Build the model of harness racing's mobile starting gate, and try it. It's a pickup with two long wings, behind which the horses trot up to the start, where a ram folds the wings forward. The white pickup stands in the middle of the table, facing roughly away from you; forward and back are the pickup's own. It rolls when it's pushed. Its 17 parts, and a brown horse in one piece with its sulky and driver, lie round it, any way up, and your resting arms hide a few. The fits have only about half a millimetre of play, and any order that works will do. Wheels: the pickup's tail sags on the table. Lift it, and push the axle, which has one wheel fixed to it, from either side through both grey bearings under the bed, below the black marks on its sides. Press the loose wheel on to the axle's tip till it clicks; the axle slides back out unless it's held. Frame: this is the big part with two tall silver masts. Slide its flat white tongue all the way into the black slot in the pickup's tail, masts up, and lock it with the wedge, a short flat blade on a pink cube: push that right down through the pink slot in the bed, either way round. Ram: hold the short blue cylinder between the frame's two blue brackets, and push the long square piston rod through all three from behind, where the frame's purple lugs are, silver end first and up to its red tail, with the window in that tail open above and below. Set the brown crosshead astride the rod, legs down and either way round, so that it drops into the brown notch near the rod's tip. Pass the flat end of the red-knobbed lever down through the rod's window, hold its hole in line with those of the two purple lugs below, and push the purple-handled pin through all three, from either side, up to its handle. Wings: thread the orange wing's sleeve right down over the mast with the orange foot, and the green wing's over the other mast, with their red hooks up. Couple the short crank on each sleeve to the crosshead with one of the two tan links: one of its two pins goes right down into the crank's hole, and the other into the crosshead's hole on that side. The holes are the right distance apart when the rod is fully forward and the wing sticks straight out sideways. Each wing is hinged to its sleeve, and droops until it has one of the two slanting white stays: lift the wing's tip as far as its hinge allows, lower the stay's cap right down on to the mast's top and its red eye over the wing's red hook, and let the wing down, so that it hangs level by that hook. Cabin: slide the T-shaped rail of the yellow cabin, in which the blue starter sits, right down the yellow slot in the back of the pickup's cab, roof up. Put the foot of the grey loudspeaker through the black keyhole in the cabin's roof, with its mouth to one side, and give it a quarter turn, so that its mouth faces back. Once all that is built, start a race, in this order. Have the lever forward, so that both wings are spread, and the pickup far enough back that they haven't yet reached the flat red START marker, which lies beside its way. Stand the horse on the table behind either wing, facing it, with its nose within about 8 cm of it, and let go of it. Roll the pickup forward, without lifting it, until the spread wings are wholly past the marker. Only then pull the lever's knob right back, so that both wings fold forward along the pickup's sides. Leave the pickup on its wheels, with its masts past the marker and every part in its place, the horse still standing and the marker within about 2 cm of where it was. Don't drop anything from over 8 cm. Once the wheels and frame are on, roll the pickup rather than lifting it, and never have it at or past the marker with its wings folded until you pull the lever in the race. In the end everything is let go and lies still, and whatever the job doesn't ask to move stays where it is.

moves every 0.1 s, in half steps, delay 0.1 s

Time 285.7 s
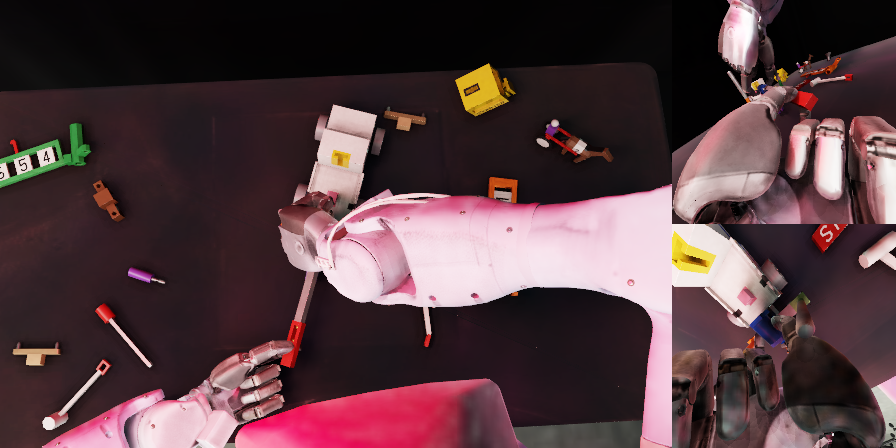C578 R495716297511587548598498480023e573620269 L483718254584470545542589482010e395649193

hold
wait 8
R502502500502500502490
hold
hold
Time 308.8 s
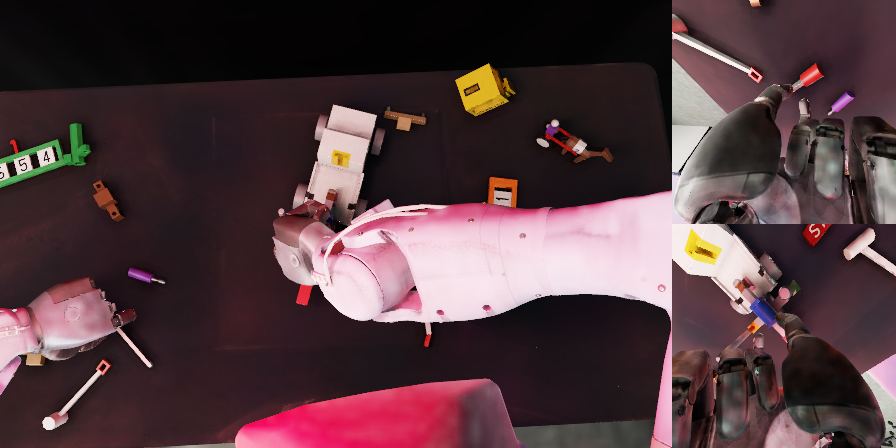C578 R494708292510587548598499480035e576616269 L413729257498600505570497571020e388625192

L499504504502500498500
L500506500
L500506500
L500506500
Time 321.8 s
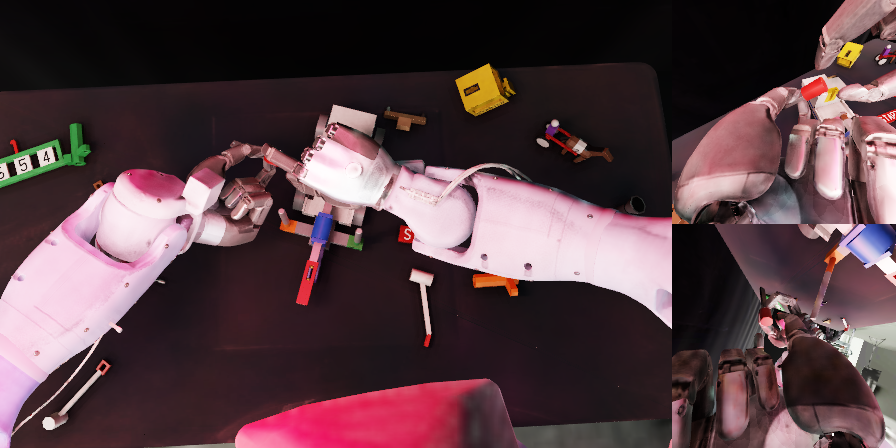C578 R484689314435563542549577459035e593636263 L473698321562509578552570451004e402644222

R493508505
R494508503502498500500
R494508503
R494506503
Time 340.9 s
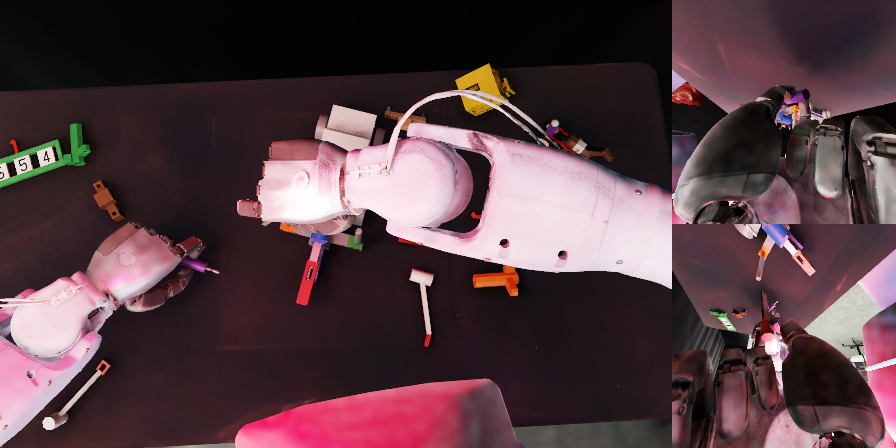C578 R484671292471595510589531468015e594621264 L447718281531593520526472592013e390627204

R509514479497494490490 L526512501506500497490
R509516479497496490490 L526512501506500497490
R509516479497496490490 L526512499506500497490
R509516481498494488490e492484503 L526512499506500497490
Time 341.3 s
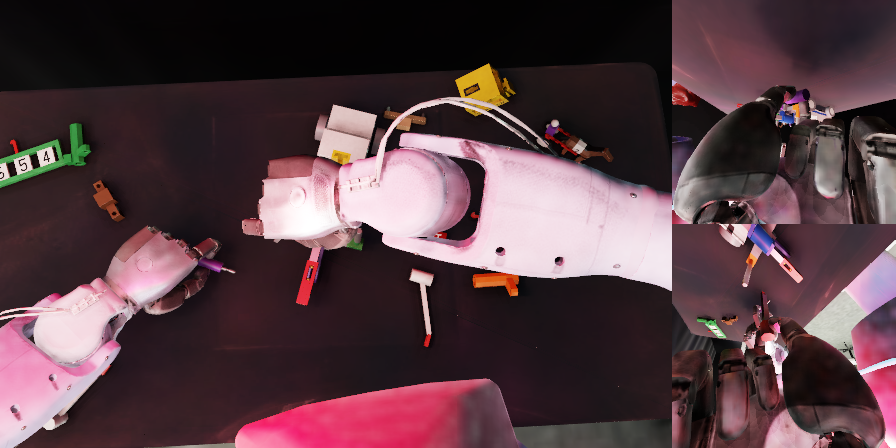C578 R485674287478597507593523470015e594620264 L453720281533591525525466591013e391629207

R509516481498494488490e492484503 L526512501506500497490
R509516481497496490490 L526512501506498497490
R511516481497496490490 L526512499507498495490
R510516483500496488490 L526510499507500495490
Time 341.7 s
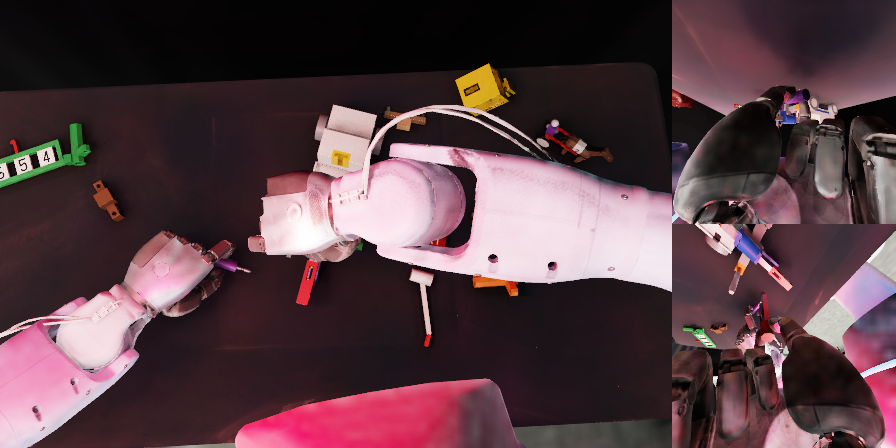C578 R487677283486599505595515473015e592618265 L458723281535589530523461589013e393632209

R510518485499496490490 L524512499505500495490
R510520485497496490490 L526512499505498495490
R508522487499496492490 L526512501507498495490
R505522491499498494490 L524510501507500495490
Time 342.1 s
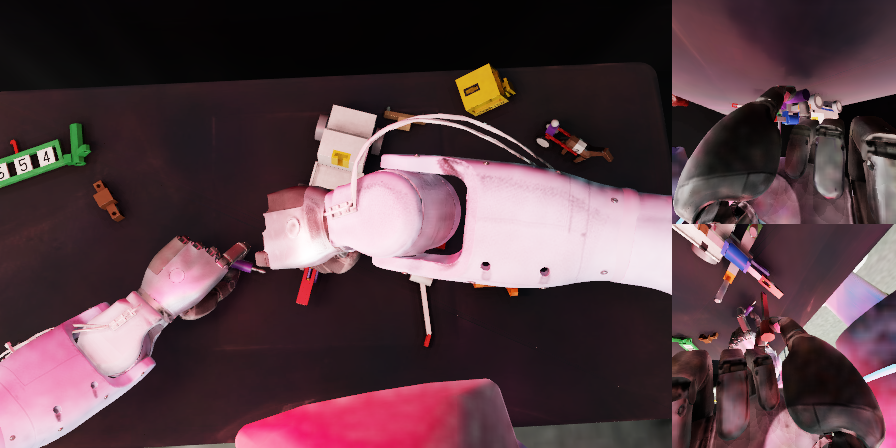C578 R490681280494600504597507476015e591617265 L464725282538586534521456587013e394635212

R503514494 L516506500
R503514496500498498490 L514506500504498497490
R503518496 L516508500505498495490
R503516496500500498490 L516508498
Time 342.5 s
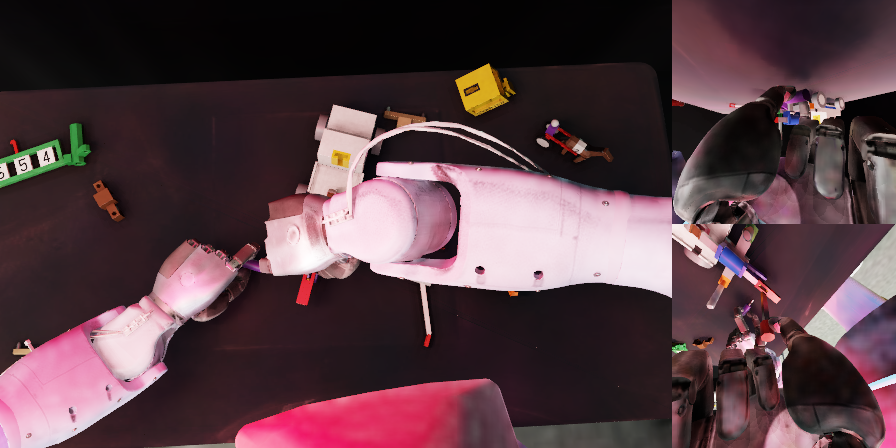C578 R490685279496600503597504477015e590618265 L467727282540584537519452586013e396638214

R502508500 L516506500504500497490
L514506500504498497490e505522495
L514508498503498496490e503522490
L510508497
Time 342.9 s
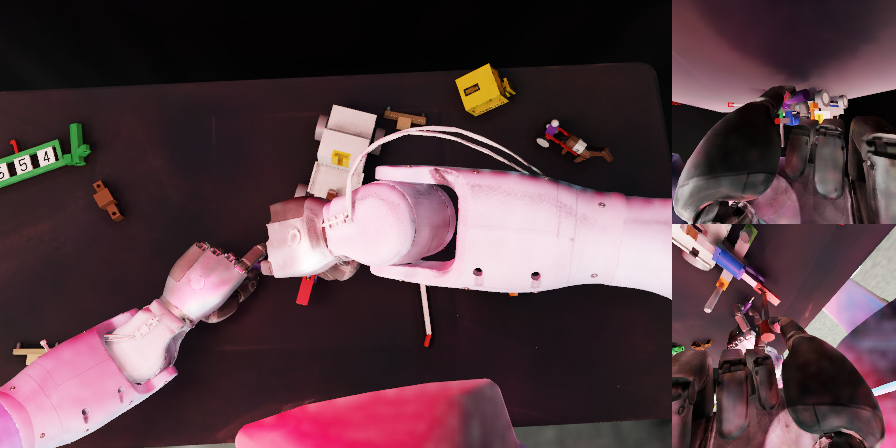C578 R491686279497600503597504477015e590619265 L471728282542581540517450585013e397642215

L510506499502500498490
L508506499
L508506499502500498490
L508504499
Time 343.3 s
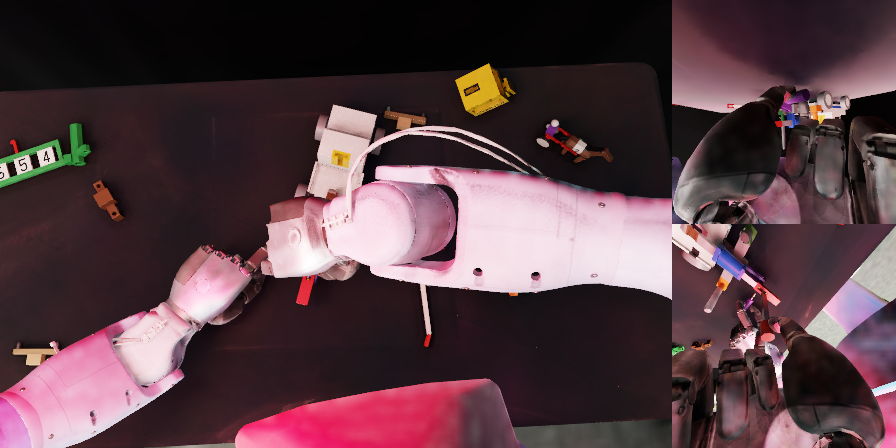C578 R491686279497600503597504477015e590619265 L472730282543581541516448584013e398644215

L508504499500500498490
L506504501e501516490
L504504501e500516486
L503506496500500498490
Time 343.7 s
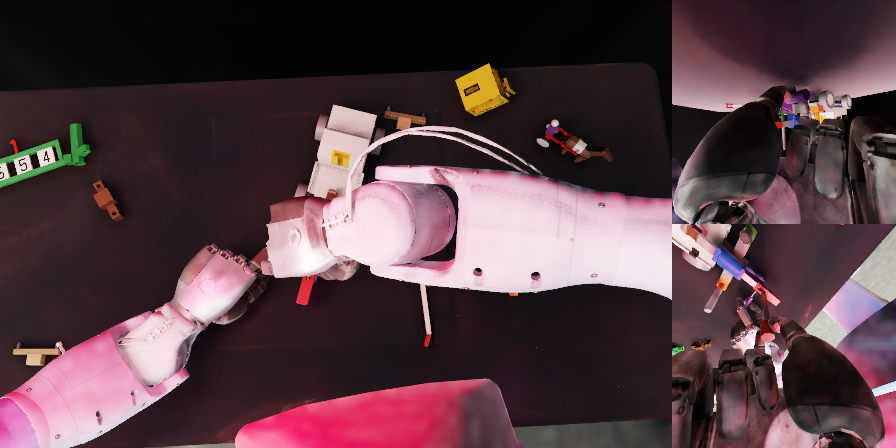C578 R491686279497600503597504477015e590619265 L474730282544580542515448584013e399646214

L504504497
L506504499
L506504501
L506504499502500498490
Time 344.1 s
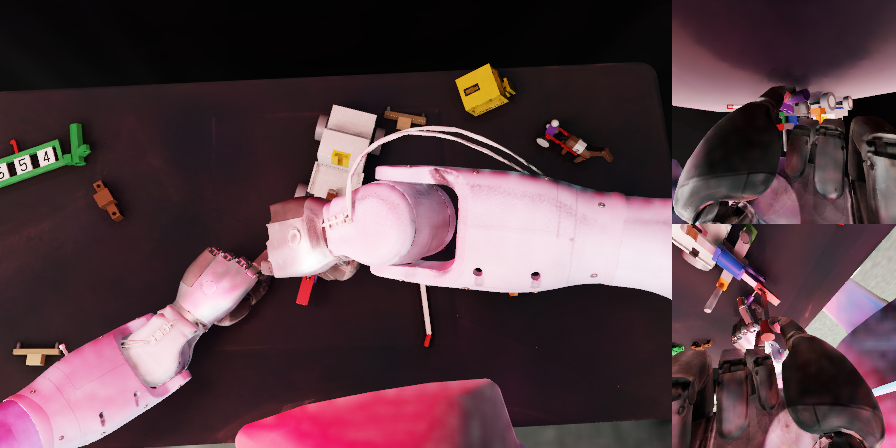C578 R491686279497600503597504477015e590619265 L475731282544579542515448584013e399648214

L506506499
L506506499
L506504499e502514488
Le500512488
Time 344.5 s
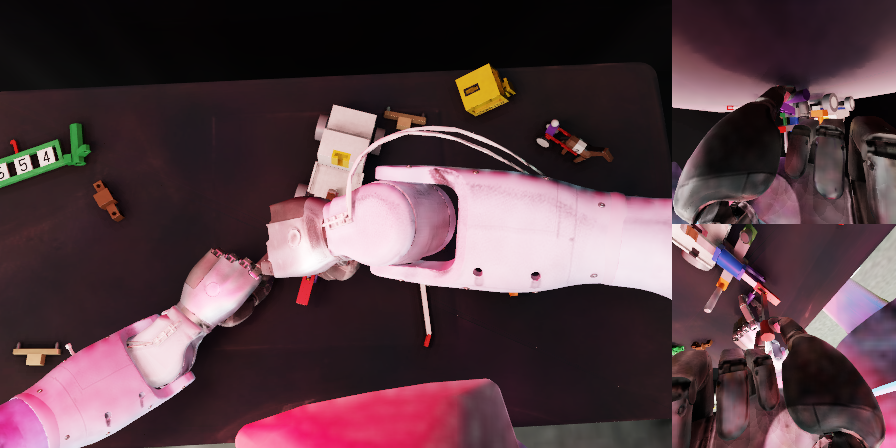C578 R491686279497600503597504477015e590619265 L476732282545579543515446583013e400649214

hold
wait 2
R500502500
R500506502
R500508502500500502490
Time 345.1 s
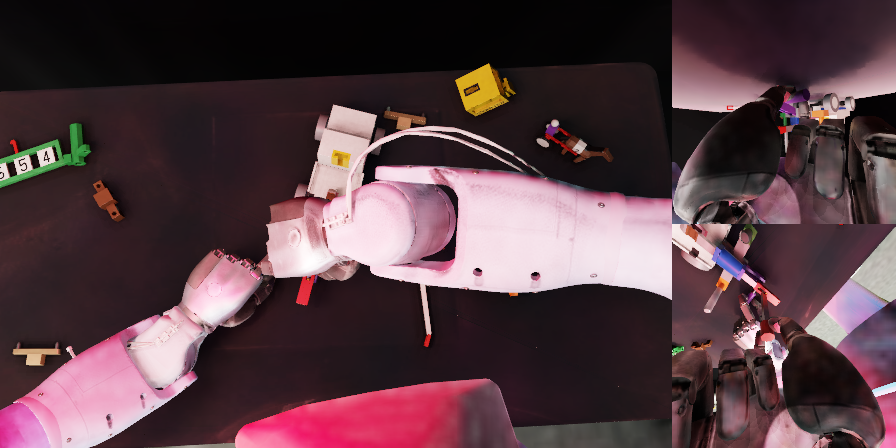C578 R491687279497600503597504477015e590619265 L476733281545579543515447583013e400650212

R500506502
R502504502
R500504500
R500506500
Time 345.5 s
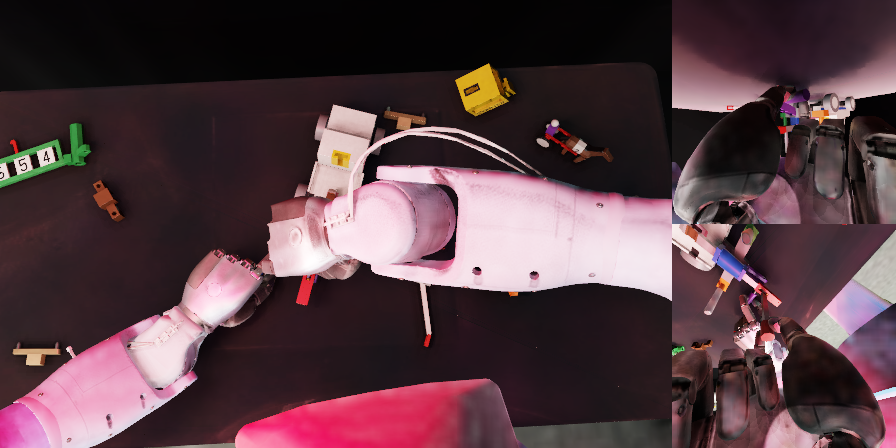C578 R491688279496600503597504477015e590619265 L476733281545579543515447583013e400650212

R500506502
R500504500
R500504500
R500504500
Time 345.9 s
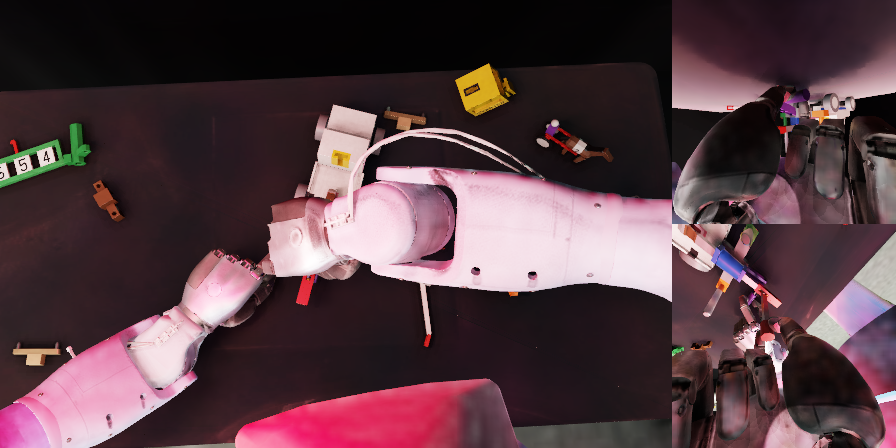C578 R491689279496600503597504477015e590620266 L476733281545579543515447583013e400650212

R500504500
R500506500
R500508500
R500508502
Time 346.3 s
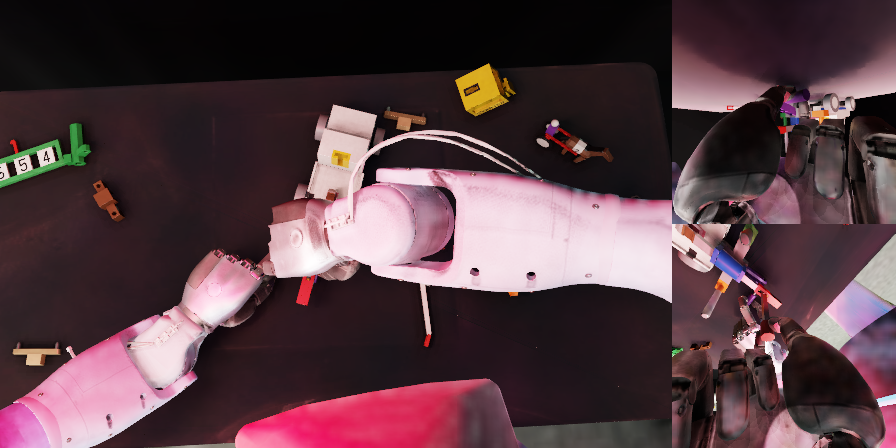C578 R491690279496600503597504477015e590620266 L476733281545579543515447583013e400650212

R500506502
R500506500
R500508500
R500508500
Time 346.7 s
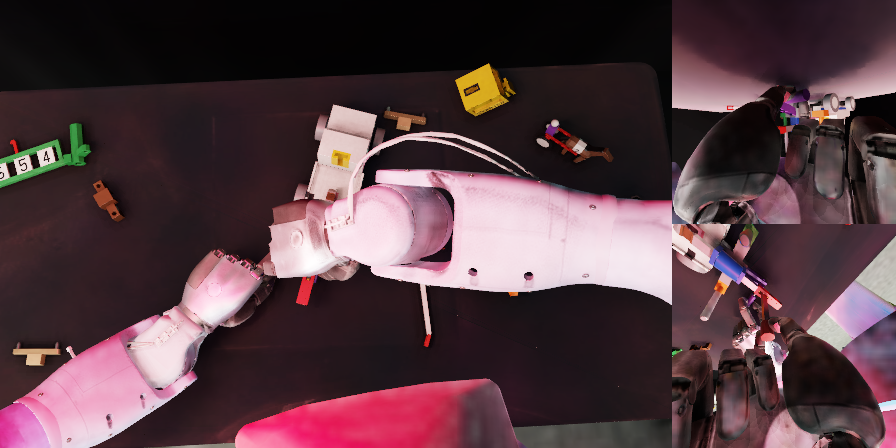C578 R491691279496600503597504477015e589621266 L476733281545579543515447583013e400650212

R500506500
R500506502
R500508502
R500508500
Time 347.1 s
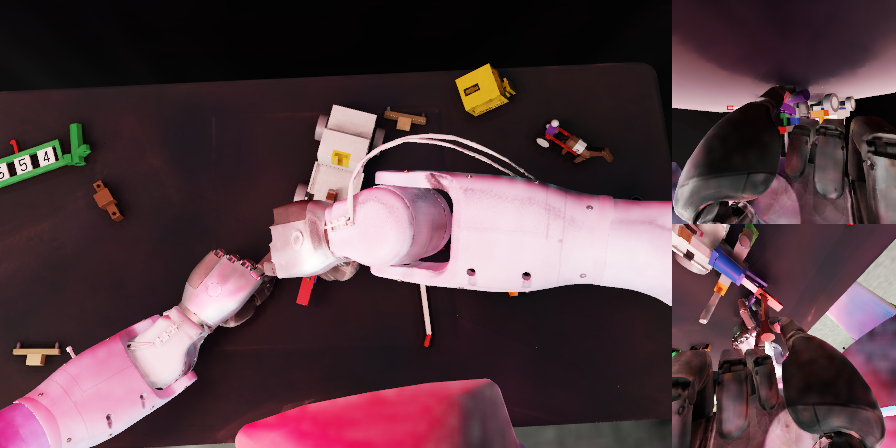C578 R491693279496600503597504477015e589622266 L476733281545579543515447583013e400650212

R500508500
R500508500
R500506500
R500506502
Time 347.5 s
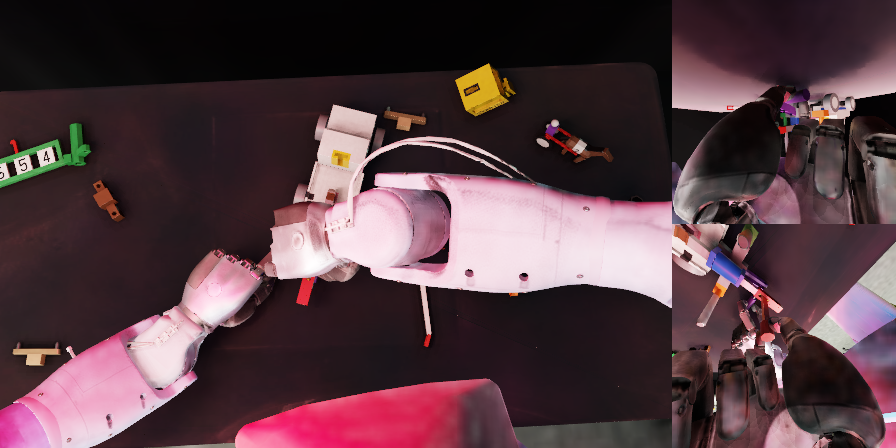C578 R491695279496600503597504477015e589623266 L476733281545579543515447583013e400650212

R500508502
R500508500
R500508500
R500508500
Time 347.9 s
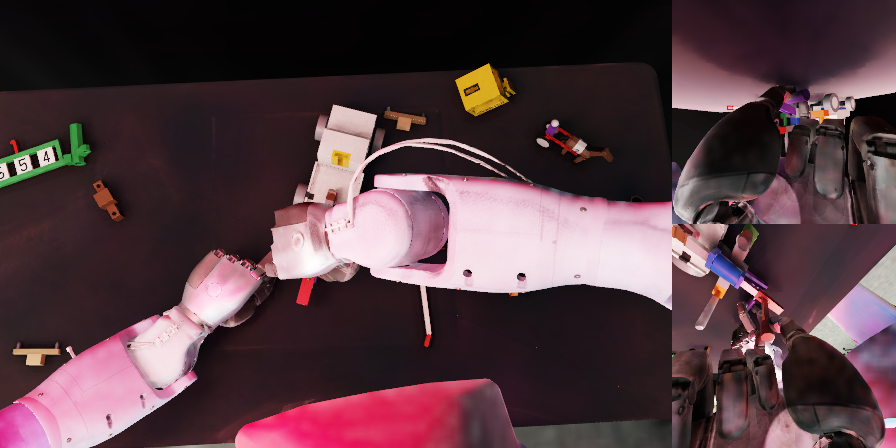C578 R491696280496600503597504477015e589623266 L476733281545579543515447583013e400650212

R500506500
R500506500
R500508502
R500508502
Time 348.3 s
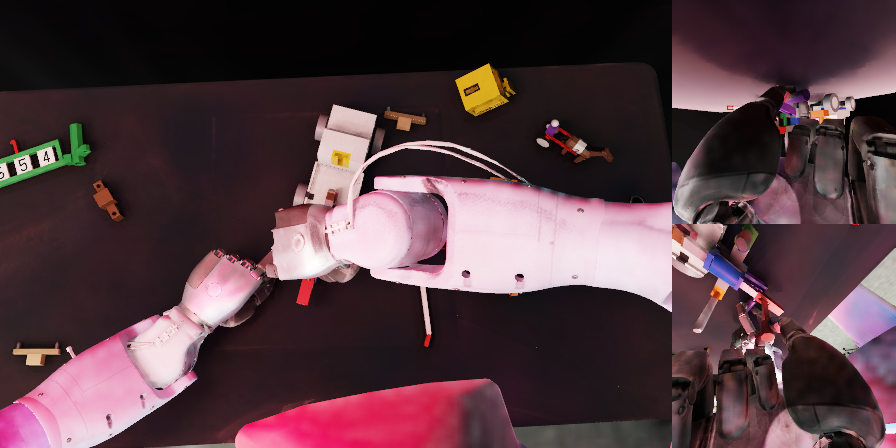C578 R491697280496600503597504477015e588624266 L476733281545579543515447583013e400650212

R500506500
R500506500
R500508500
R500508500
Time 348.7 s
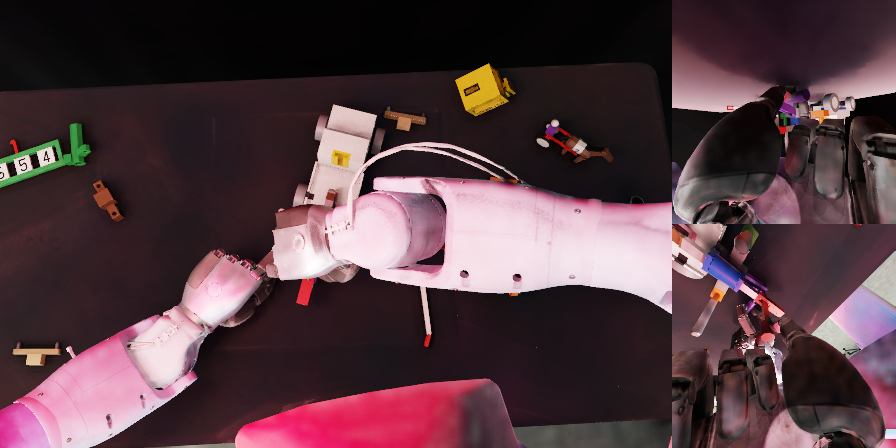C578 R491699280496600503597504477015e588625266 L476733281545579543515447583013e400650212

R500508500
R500508502
R500506502
R500504500
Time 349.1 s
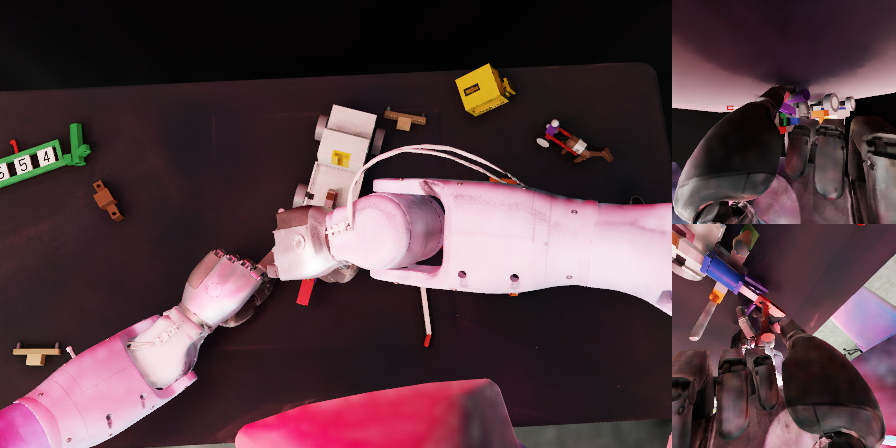C578 R491701280496600503597504477015e588625266 L476733281545579543515447583013e400650212

R500504500
R500506500
R500506500
hold
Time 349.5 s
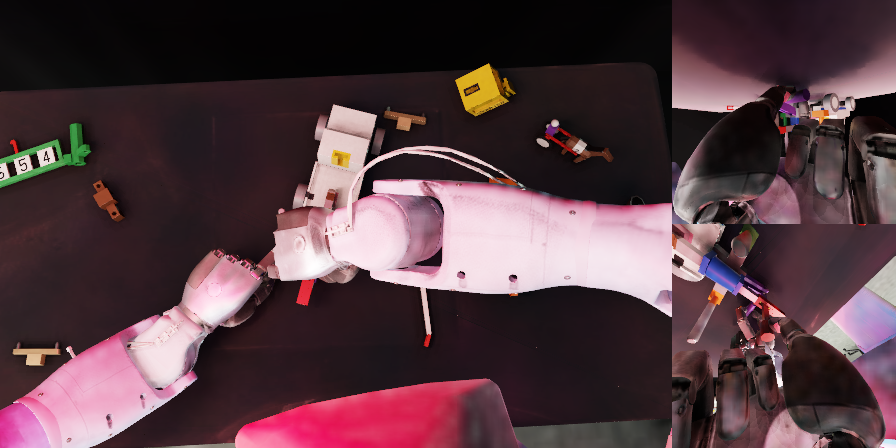C578 R491702280496600503597504477015e588626266 L476733281545579543515447583013e400650212

R500504500
R500506500
R500506500
R500508502
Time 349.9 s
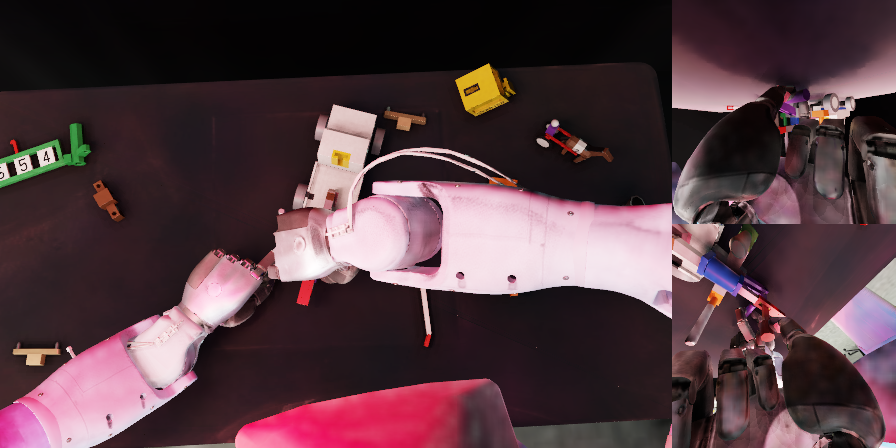C578 R491702280496600503597504477015e587626266 L476733281545579543515447583013e400650212

R500508502
R500506500
R500506500
R500508500
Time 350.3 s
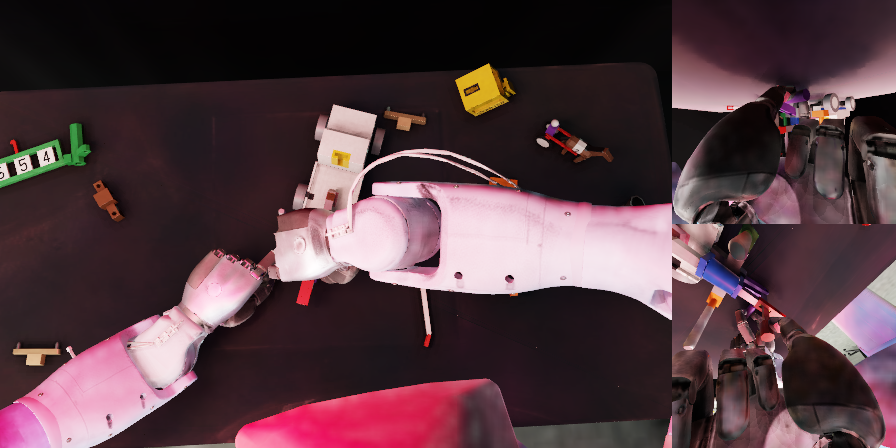C578 R491704280496600503597504477015e587627266 L476733281545579543515447583013e400650212

R500506500
R500506500
R500506500
hold
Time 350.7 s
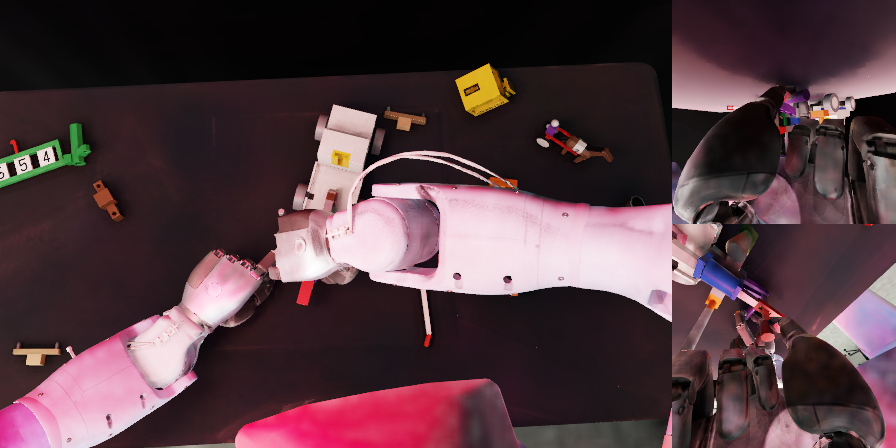C578 R491705280496600503597504477015e587627266 L476733281545579543515447583013e400650212

hold
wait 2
R500502502500502500490
R502502502500504500490
R502500500
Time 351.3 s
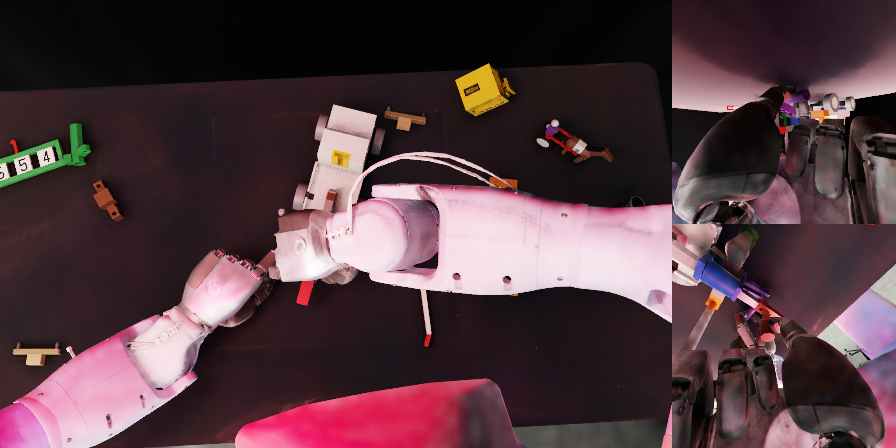C578 R491706280496600503597505477015e587628266 L476733281545579543515447583013e400650212

hold
hold
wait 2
L502500500502498498490
L506500499504498499490
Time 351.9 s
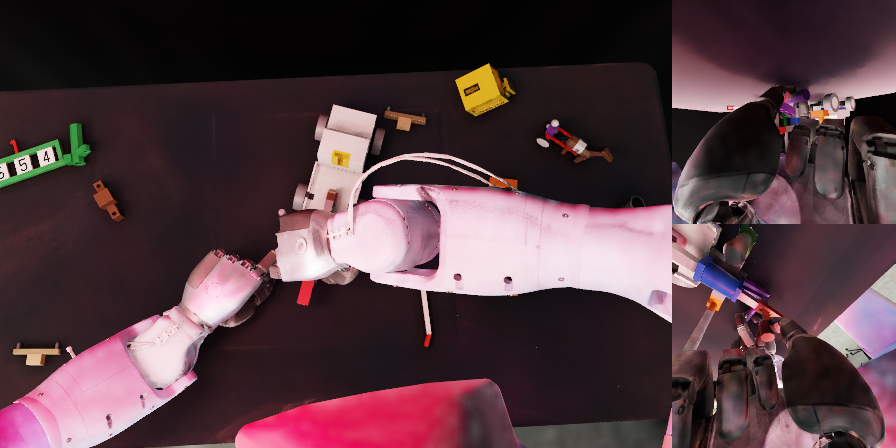C578 R491706280496600503597504476015e587628266 L476733281545578543514446583013e400650212

L508500499504498497490
L506500499504498497490
L506500499
L506500499
